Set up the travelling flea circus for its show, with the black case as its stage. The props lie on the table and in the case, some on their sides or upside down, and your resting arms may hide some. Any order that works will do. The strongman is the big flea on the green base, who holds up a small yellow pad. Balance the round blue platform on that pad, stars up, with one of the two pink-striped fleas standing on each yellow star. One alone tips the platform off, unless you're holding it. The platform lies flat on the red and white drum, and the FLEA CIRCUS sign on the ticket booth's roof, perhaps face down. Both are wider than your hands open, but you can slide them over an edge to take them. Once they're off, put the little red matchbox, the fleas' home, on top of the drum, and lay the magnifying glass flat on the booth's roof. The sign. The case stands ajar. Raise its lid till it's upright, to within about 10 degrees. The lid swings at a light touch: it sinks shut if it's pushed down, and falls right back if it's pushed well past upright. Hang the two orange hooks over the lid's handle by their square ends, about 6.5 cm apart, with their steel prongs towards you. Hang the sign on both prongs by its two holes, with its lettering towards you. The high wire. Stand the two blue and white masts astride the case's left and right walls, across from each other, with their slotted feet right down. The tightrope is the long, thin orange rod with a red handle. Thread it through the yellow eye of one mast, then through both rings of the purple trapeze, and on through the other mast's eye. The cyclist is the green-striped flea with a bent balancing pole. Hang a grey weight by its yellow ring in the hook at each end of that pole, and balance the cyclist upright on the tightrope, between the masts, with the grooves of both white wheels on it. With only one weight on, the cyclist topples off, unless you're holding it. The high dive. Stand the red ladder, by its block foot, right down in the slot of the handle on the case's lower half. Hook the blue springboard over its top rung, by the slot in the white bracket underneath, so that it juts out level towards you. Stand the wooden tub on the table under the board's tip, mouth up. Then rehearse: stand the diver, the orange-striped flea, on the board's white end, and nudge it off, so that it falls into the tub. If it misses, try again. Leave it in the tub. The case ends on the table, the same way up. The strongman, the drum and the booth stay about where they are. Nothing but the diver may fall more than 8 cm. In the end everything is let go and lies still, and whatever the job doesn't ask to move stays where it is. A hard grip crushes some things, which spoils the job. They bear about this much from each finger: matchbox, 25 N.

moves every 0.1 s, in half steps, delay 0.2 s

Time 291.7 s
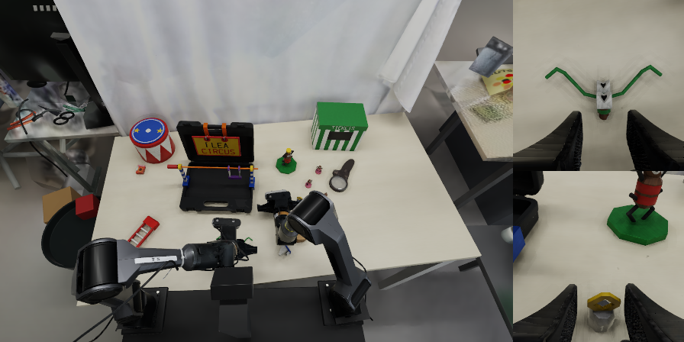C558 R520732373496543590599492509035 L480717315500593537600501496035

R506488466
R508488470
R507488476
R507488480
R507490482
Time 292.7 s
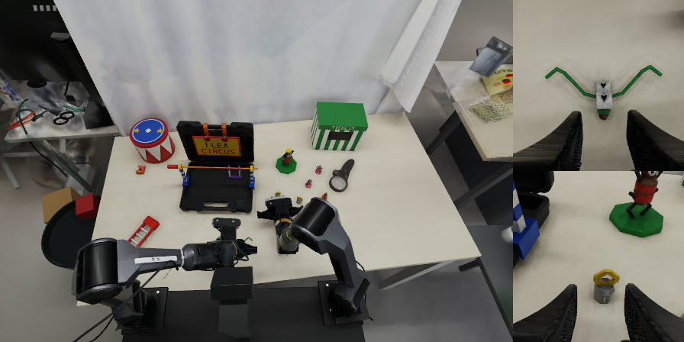C558 R520729364495544590599491510035 L480717315500593537600501496035

R506494498
R506494498
R506494498
R504494498
R504496500
hold
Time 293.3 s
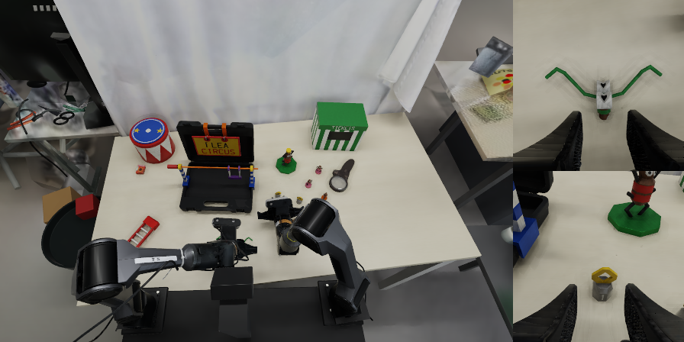C558 R520728364495543590599491509035 L480717315500593537600501496035

hold
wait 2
L500508502
L500516506
L501534510
L499546512
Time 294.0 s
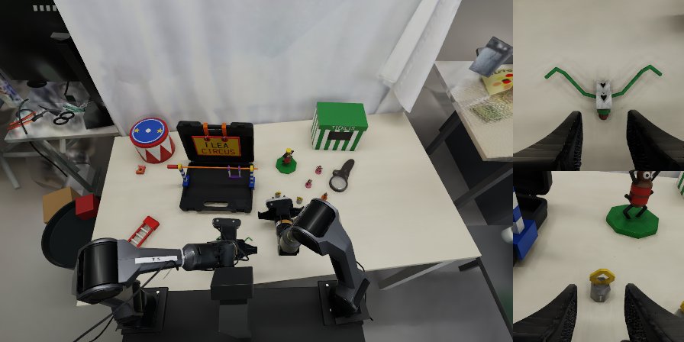C558 R521728364496543590599491509035 L480718315501593537600501496035

L493540512
L491536512
L491532512
L491532510
L491528510
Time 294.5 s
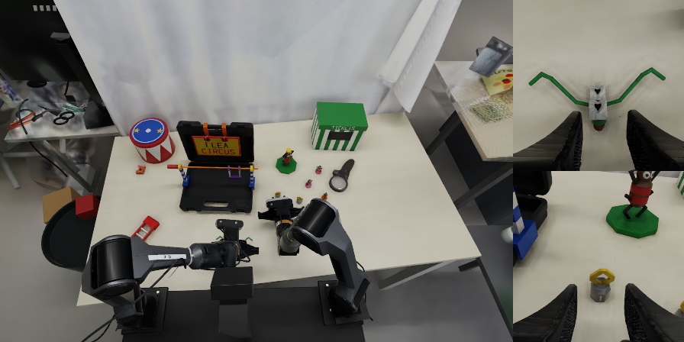C558 R521728364496543590599491509035 L482724317501593537600501495035

L492524508
L492522508
L490520505
L488520505
L488520505
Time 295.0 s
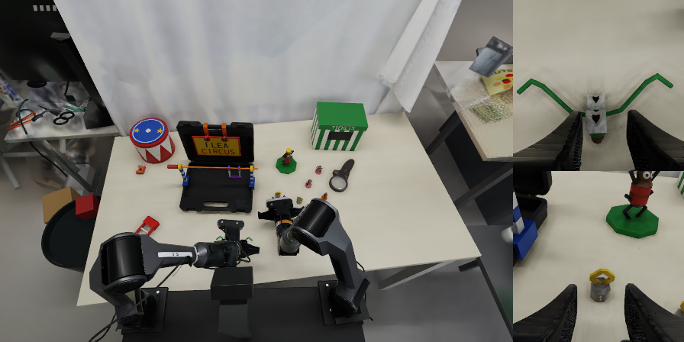C558 R521728364496543590599491509035 L482729318502593537600500495035

L490516503
L490510501
L490506501
L488506501
L488506501500496502474
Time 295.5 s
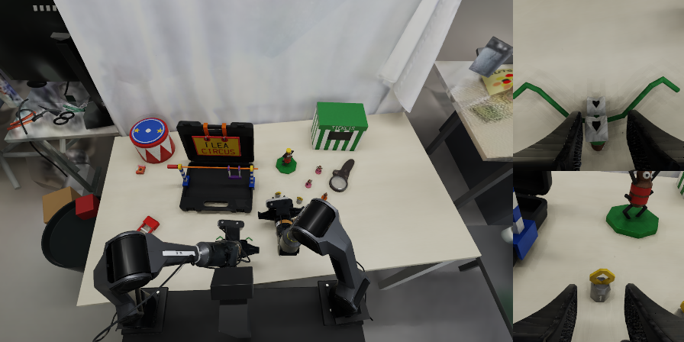C558 R521728364496543590599491509035 L482731319502593537600500495035

L488504501500496502474
L492504500500498502487
L492504500500500502492
L494504500500500502492
L494504500500500502493
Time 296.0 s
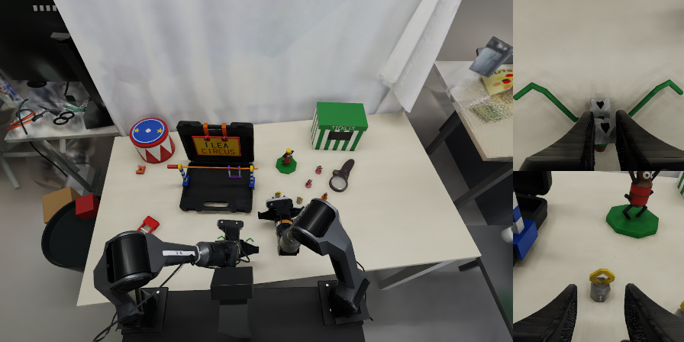C558 R521728364496543590599491509035 L482731319502593537600500495017

L494504500
L494504500
L494502500
L494502500
L494504500
L494504500
L494502498
L494502500
R500490492500496504500 L494494500
R505480486500492508500 L494484498
R506460470501480518500 L496462500498498500490
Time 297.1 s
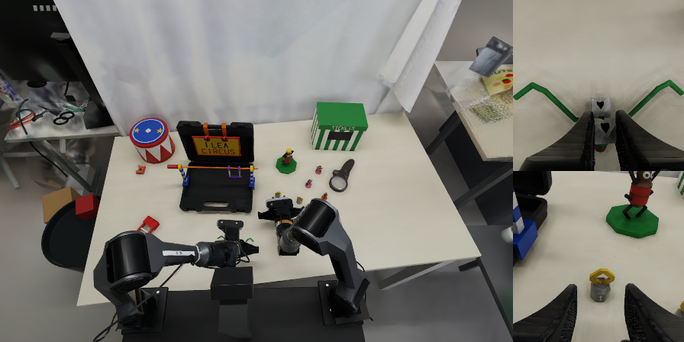C558 R521727364496543590599491509035 L482731319502593537600500495017

R506444458501472524500 L496440500
R505432452500466530500 L500432506492490492490
R503430448500464530500 L507436512489484485490
R498450460499472522500 L507452512489484485490
R498456458497472520500 L507460512487482481490
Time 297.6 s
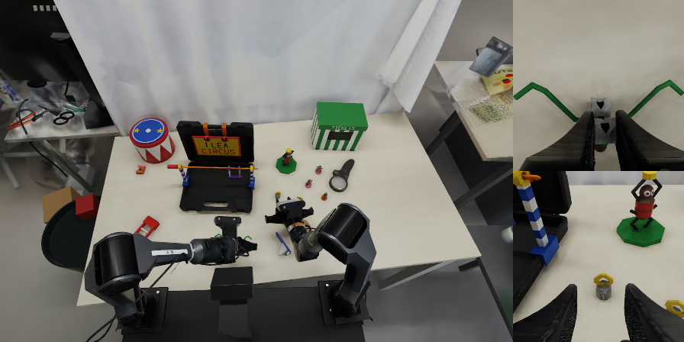C558 R523717356476540589597506523035 L480725320501594534600500498017

R502452454497470522500 L509460517483476477490
R502462460497474518500 L511464515485480479490
R498460454497470518500 L513462517483478479490
R499452452497468520500 L511460517481476477490
R498464460495472516500 L511464515485480479490
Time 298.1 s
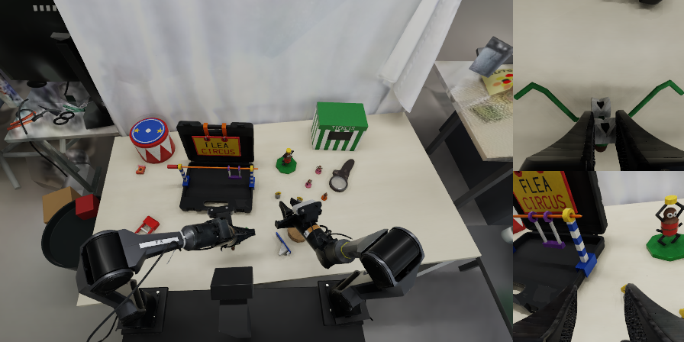C558 R525704349454532583589523540035 L480720323506597525598490515017

R482462461495470516500 L511460515483478477490
R472454462497466520500 L513456519479474473490
R456444466497464526500 L513452521478472471490
R441436471500462528500 L515452521478472471490
R453446483503472520500 L515460513483480477490
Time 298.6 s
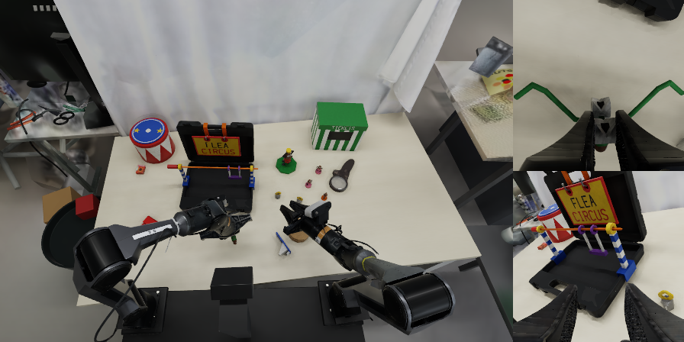C558 R522694340434524571574538556035 L479716327515598513592481535017

R456446490503476520500 L515458515483478475490
R456444490503474522500 L513456519481474473490
R464454492503480518500 L513450523478470469490
R472470495503484510500 L515448523476470469490
R484488499502492504500 L517448523476470467490
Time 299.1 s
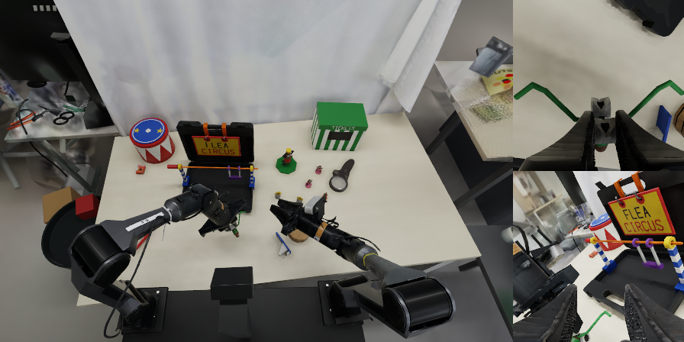C558 R513684337419511557555549568035 L480711331528596503579475556017

R492496504 L517450523476470467490
R494498504 L515454523476470469490
R496498506 L515454523476470469490
R496498506 L521452519474470469490
R496498506 L527450515474468469490
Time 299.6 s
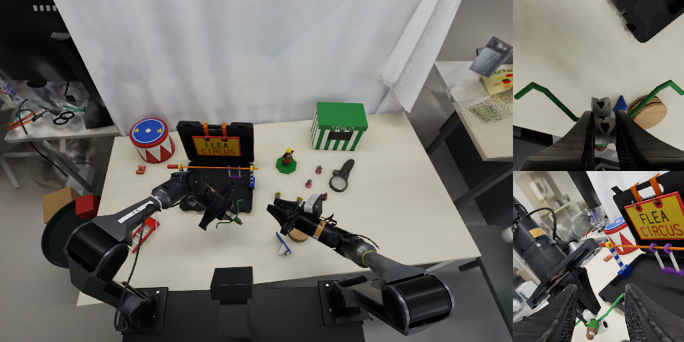C558 R511681336416507554550551570035 L480704336546589497557473578017

R496498504 L536448510474468469490
L542448506474468467490
L546446504474468467490
L546446504474468467490
L534458502481478477490
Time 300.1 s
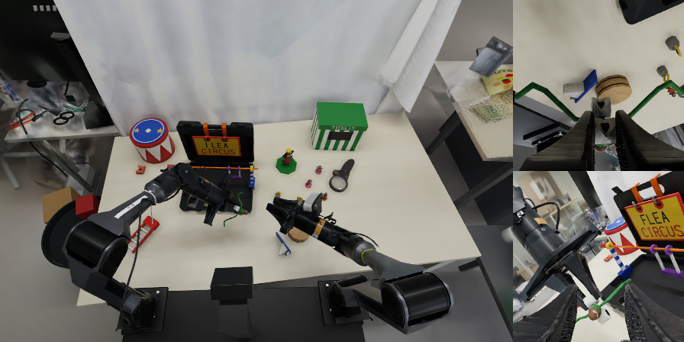C558 R511681336416507554549550571035 L484697339563578495532480593017

L530460502485482479490
L528462500485482481490
L528462500485482479490
L524466501491484483490
L522468501493488484490
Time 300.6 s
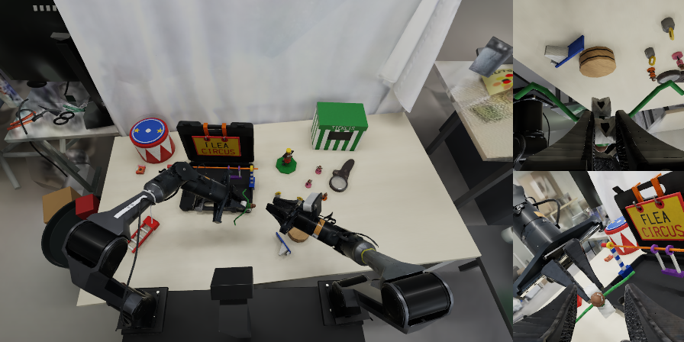C558 R511681336416507553549550571035 L490692340573568496514490599016

L522466501495488486490
L522464499493488484490
L522464499493486484490
L518468499497490486490
L516470497499494490490
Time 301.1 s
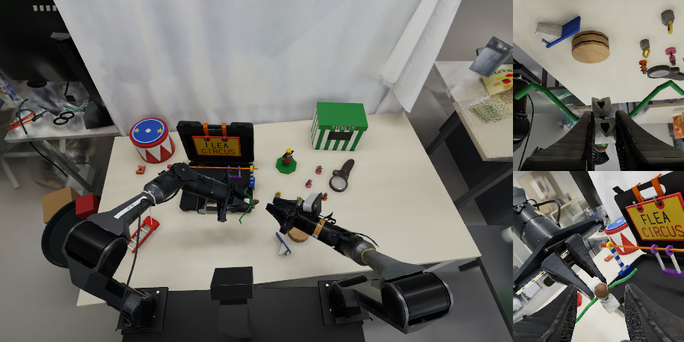C558 R511681336416507553549550571035 L492690341578563499503497600016

L514470497499496490490
L514472495500498492490
L512474495502498492490
L512474495502500492490
L512476495502500494490
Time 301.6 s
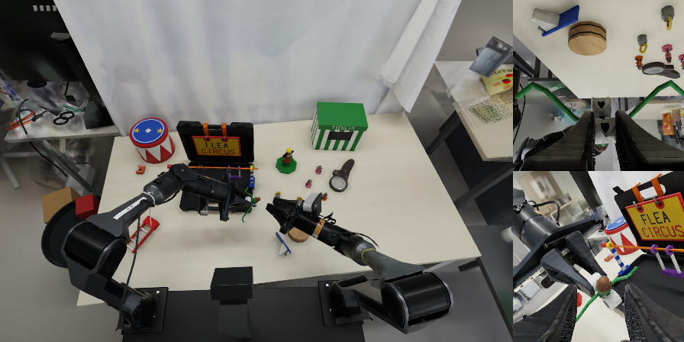C558 R511681336416507553549550571035 L493689341580560501498500600016

L512476495502502494490
L510480497502502494490
L506484498
L504488500
L502492500
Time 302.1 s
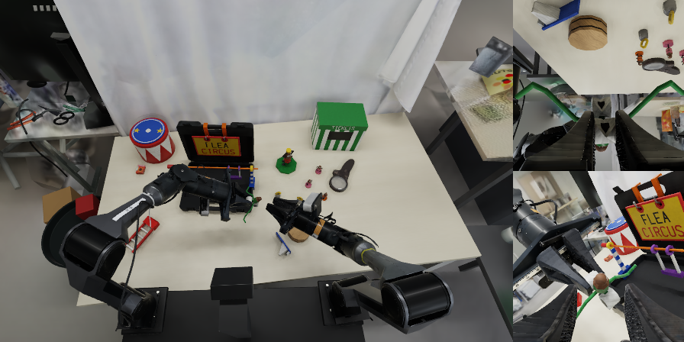C558 R511681336416507553549550571035 L494687341581559501498501600016

L502496498
hold
hold
hold
hold
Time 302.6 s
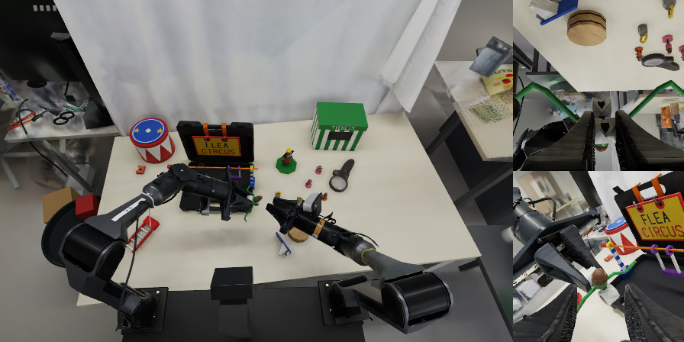C558 R511681336416507553549550571035 L495686341582558502498500600016

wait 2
R492500504498504500500
R484500505498506498500
R475502517498512498500
R473502523498516500500
R479502523498516500500
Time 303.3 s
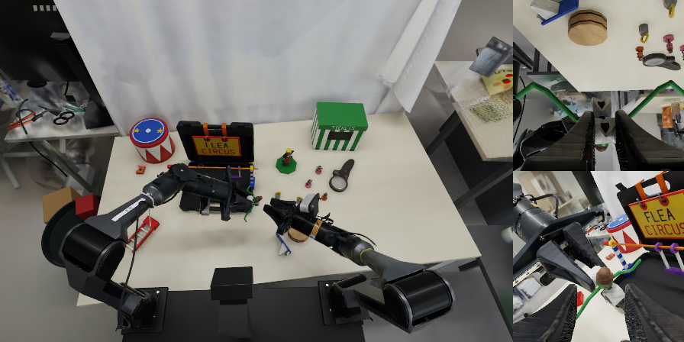C558 R508681336416508553549550571035 L495686341582558501498500600016

R485504523496512500500
R487504521496508500500
R487504519498506500500
R491504514
R491504514
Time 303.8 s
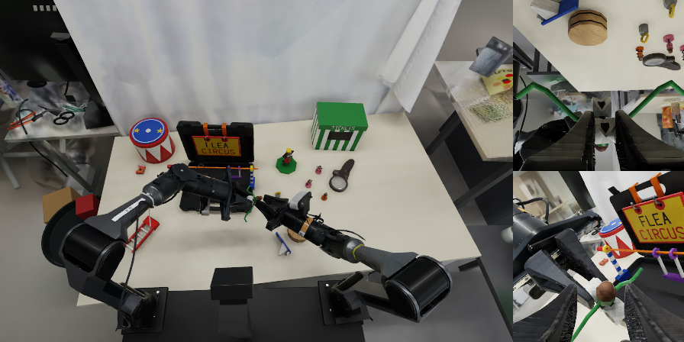C558 R503681339419509558554550568035 L495686341582558501498500600016

R491502514
R489502513
R493500512
R495500510
R500500506
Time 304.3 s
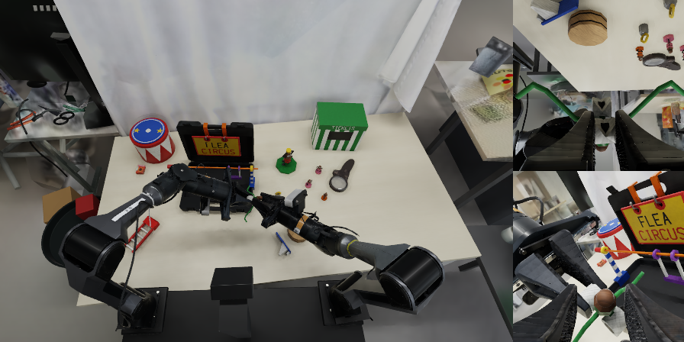C558 R500682341420509559555550567035 L495686341582558501498500600016

R502500504
R502498504
R502498504
R502500502498502500472
R502500502498500500472
